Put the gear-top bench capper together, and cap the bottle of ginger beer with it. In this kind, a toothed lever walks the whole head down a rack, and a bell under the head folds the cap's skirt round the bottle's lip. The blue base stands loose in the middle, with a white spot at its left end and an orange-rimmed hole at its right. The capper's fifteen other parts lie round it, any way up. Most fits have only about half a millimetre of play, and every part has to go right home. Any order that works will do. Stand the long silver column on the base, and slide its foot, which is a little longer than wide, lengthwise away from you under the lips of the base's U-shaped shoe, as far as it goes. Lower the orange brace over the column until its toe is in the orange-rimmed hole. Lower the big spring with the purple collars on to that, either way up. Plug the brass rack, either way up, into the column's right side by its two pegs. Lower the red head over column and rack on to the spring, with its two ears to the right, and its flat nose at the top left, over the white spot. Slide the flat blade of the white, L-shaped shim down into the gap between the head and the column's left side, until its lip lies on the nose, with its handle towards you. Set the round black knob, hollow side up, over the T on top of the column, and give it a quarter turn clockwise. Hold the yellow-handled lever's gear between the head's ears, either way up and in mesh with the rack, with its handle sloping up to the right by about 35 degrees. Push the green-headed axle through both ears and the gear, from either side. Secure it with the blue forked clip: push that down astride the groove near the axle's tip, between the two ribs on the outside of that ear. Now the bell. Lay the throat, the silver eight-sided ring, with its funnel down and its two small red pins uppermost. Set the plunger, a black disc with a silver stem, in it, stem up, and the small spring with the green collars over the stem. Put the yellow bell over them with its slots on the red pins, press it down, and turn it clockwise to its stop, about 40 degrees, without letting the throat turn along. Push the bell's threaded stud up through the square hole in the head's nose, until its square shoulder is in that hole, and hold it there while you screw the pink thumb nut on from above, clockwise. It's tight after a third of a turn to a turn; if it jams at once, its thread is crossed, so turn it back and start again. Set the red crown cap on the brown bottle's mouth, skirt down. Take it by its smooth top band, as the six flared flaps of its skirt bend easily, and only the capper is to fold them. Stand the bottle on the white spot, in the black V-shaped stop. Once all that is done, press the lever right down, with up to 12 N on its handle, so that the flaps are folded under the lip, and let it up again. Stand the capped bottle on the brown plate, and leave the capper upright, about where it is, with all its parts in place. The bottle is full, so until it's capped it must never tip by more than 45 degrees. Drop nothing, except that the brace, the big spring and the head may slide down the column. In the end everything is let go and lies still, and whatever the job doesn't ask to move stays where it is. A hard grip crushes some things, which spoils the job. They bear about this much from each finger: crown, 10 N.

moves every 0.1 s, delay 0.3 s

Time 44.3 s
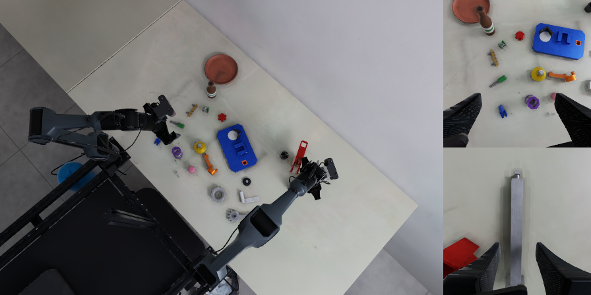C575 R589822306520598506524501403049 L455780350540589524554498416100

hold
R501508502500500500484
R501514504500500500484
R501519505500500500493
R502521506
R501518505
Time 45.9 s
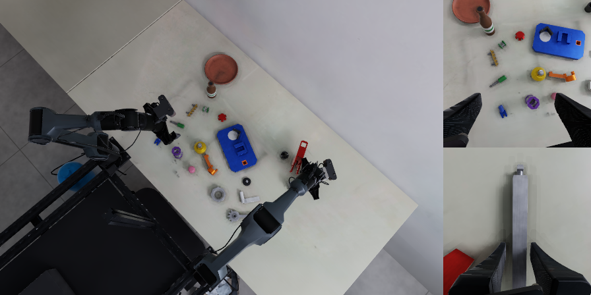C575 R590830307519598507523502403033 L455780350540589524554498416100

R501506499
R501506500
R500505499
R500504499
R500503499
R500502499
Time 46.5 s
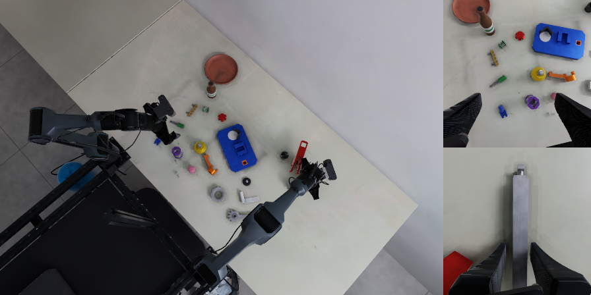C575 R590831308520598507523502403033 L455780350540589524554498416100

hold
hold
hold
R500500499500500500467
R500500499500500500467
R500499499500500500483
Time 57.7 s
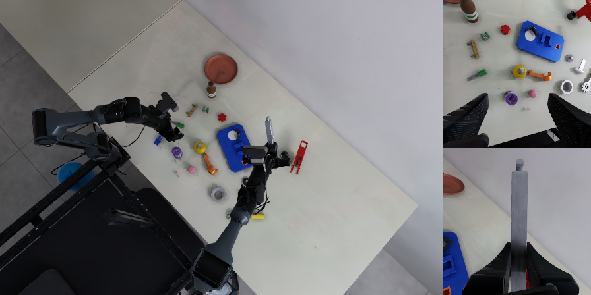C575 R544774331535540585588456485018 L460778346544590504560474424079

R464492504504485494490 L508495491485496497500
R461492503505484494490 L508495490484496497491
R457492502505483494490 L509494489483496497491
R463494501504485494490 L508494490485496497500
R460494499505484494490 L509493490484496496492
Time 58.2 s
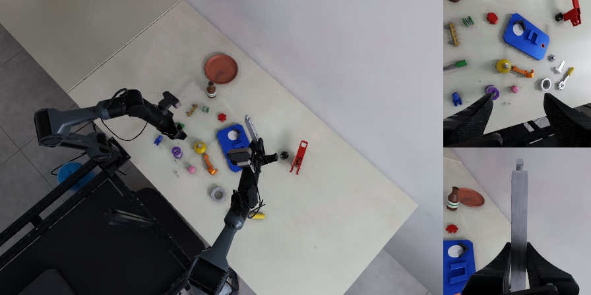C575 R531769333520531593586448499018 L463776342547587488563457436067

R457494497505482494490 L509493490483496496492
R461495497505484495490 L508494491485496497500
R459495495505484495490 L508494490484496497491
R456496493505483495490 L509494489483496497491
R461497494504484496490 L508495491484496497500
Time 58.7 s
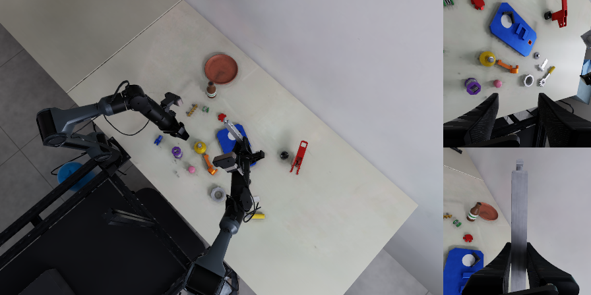C575 R517765332504524597579440512018 L467774339552581474565443450054

R459498491504483496490 L507495490483496497492
R457498489505482496490 L507496489482496497492
R461499489504484497490 L506497490484496498500
R459500487504483497490 L507497489483496497494
R457500484504482496490 L507496489482495497494
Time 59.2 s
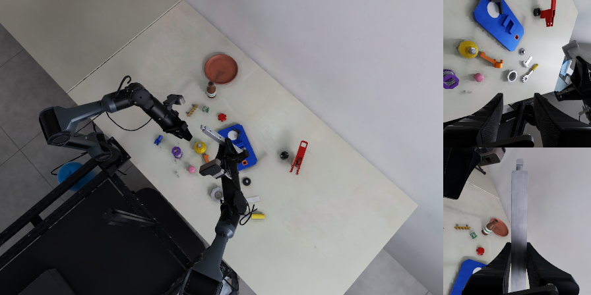C575 R502762329485517597571433523018 L471772336557572462564431466040

R462502485504484497490 L506496491484496497500
R461502483504484497490 L507495491484496497500
R463503482504484498490 L508495492484496497500
R465503482503485499490 L507496493484496497500
R474503487502488500490 L505497495489496498500
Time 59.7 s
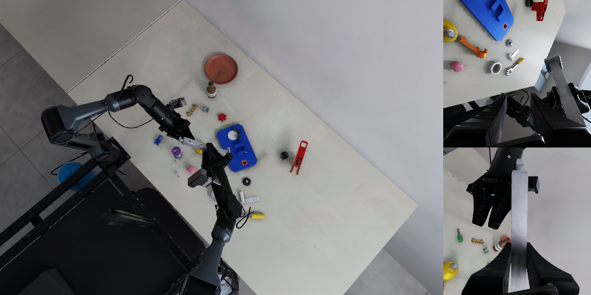C575 R487760324465512593560427532018 L474770332562561451563424485033

R485504492500493500490 L506496494486496497500
R492504496499496501490 L509494491482494497500
R495505498 L508496493485495497500
R496504498 L508495494485495497500
R496504498 L508495495486495497500
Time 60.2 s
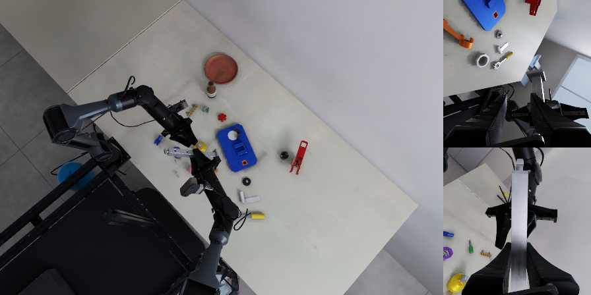C575 R478759319452509587553423537018 L477769329567550444561421502033

R497504499 L508495495486495497500
R498503500 L506497496489496497500
R499503500 L505497496490497497500
R499503501 L506497495489497498500
R500503501 L506496494488496498500
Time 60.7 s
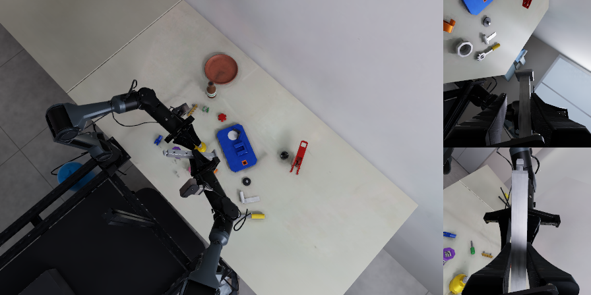C575 R477760318451509587552424538018 L480767326572537441558421521033

R501502501 L506496493488496498500
L504497496491497498500
L502499499495498498500
L501500500497499499500
hold
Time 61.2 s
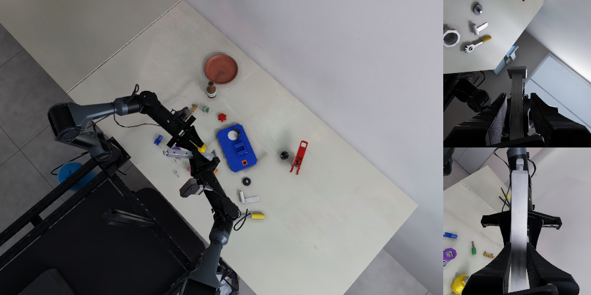C575 R477760319451510587553424539018 L482766324575527439555423533033

hold
hold
hold
hold
hold
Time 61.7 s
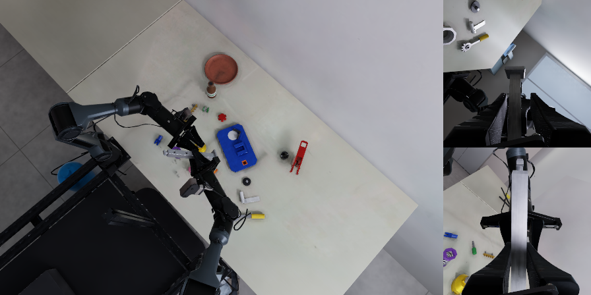C575 R477760319451510587553425539018 L483766324576525440554423536033

hold
hold
L505503494499499500500
L510506490
L513507489500497501500
L513507492500496501500
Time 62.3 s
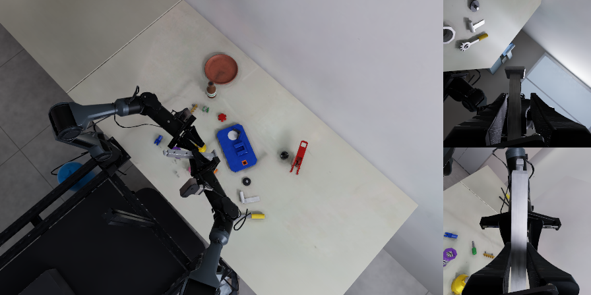C575 R477760319451510587553425539018 L483766324576524440553424537033

L510506495500497501500
L508505497
L508504497
L508503498
L508502498
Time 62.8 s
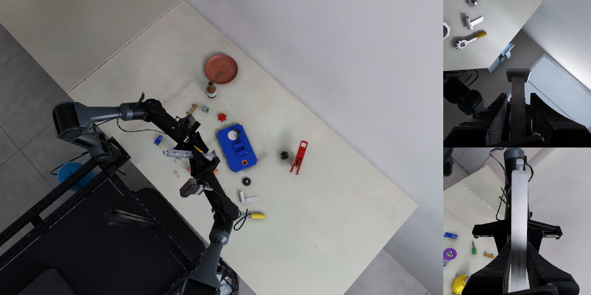C575 R477760319451510587553425539018 L487768319577523440553425539033

L509500497
L509499497
L508497499
L506496502502498498500
L505495503501498498500
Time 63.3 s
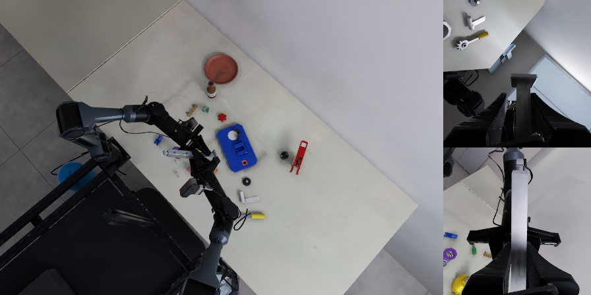C575 R477760319451510587553425539018 L489770317576524440554426540033

L504495503
L504495502
L504496502
L502497501
L501498501
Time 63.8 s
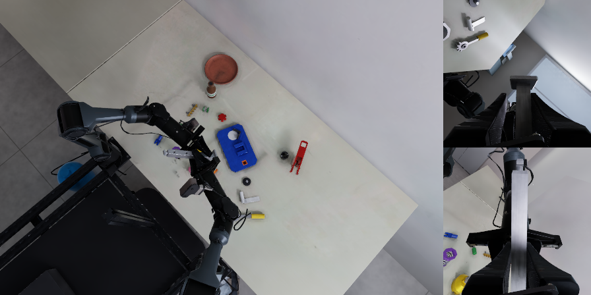C575 R477760319451510587553425539018 L489770317577525441554425539033

hold
hold
L501499500500499500468
L501499500500499500468
L500499500499499500483
L500499500499500500483
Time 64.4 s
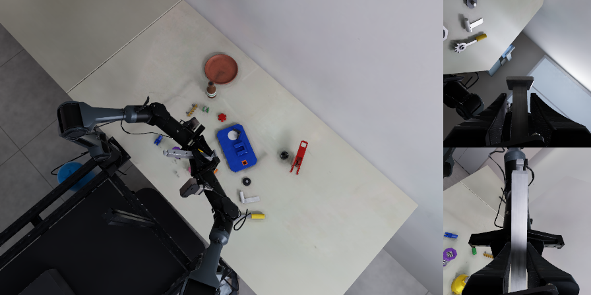C575 R477760319451510586553425539018 L490770317577525441553425539025

L500499500499500500483
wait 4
R500499500500500500514
R500499500500500500512
R500499500500500500509
hold
hold
hold
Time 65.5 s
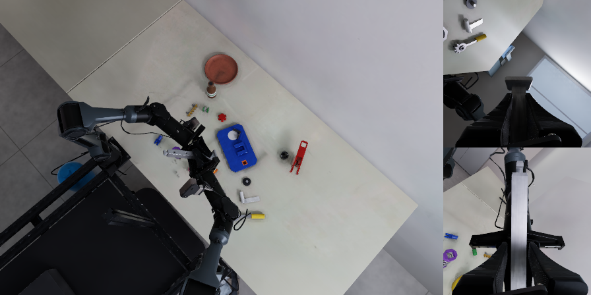C575 R476760318450509586553425539029 L490770318577525442553425539018

R505501492
R509500486
R510500483
R505504486
R505504488
R505504488
R505504488
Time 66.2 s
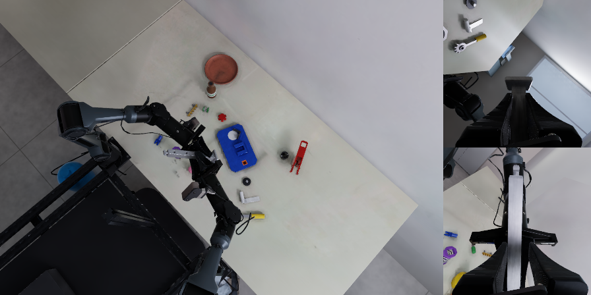C575 R479759315451509587553424538029 L490770318577525442553425539018

R504505489
R503505489
R503505489
R503505490
R502505493
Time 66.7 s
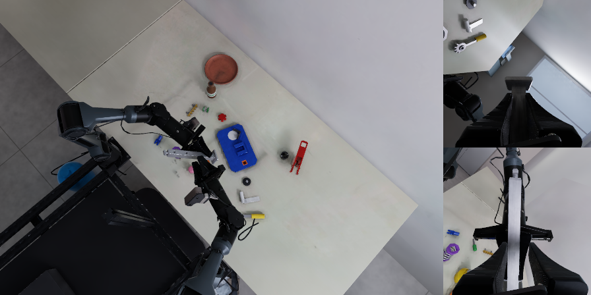C575 R481758312451509587553424538029 L490770318577525442553425539018

R501505495
R500505497
R500505497
R500505497
R500505497
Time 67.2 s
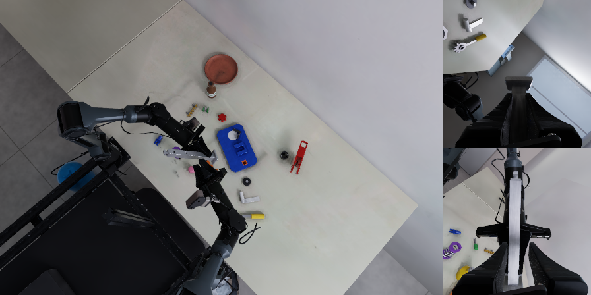C575 R482758309450509586553424538029 L490770317577525441553425539018

R500504498
R500503499
hold
hold
hold
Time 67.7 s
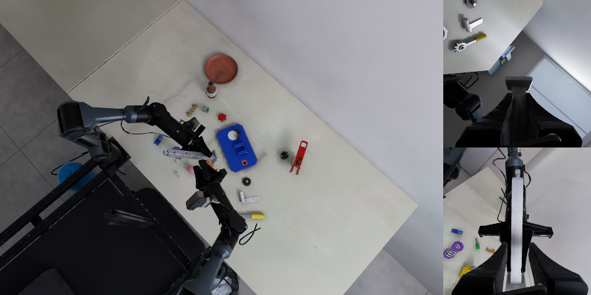C575 R482759309450509586553425539029 L490770317577525441553425539018

hold
R514497506501508500500 L498502497507503500490
R528494512501515500500 L495505494513507500490
R529494512501515499500 L495507494514507500490
R536493513501518500500 L491512493520510501490
R541490513501521500500 L489515493524512502490
R535489511501517500500 L490514495522511501490
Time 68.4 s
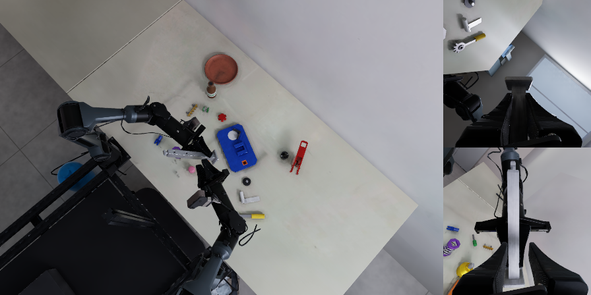C575 R486759310457509590556425535029 L490769317577525441553424537018

R538488510501519500500 L489514496523512501490
R542488508501520501500 L488515498525513500490
R535489506501517501500 L489513499522511500490
R538489504500518502500 L488514500523512500490
R542489502500520502500 L487515501525513500490
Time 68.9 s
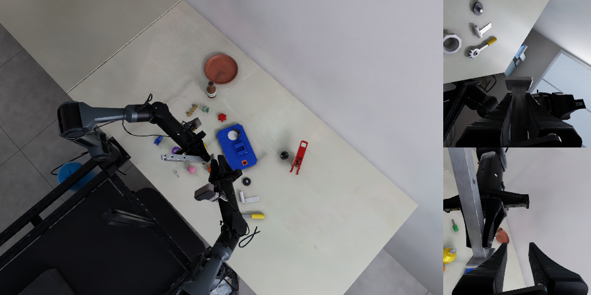C575 R499758314478510597563426522029 L488771315569537438557419516018

R535490501500517502500 L488512502522511499490
R538491498500518503500 L487513503522513499490
R541491496499520503500 L487514504524515499490
R533492497500516502500 L489512505521512499490
R535493493499517504500 L489514507523513499490
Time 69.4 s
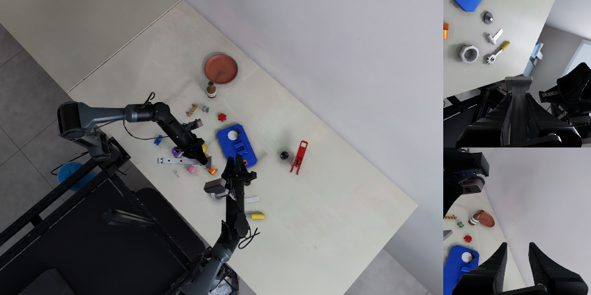C575 R513756315501512599570429508029 L486775314561549438557418492018

R538494490498519505500 L489515509525515498490
R543496486497522507500 L488516511528518497490
R544499483497523509500 L488518513529519497490
R540502479496523511500 L488519516529519498490
R537503477496523511500 L489519518529519498490
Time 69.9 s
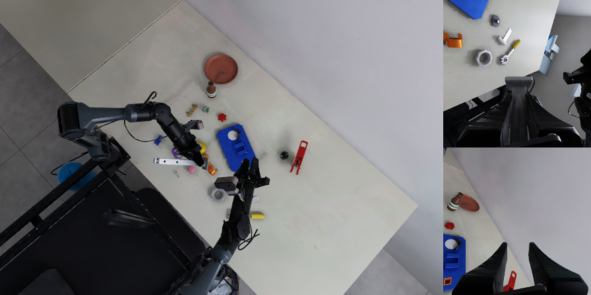C575 R527756312524516596573432493029 L482777314552560440553422468018

R533505475496522512500 L490518520528519498490
R530507474495521513500 L491518521528519497490
R524509473495520514500 L492517522528519497490
R520510472494519515500 L493516524528520496490
R514512472495518517500 L495515525528520496490
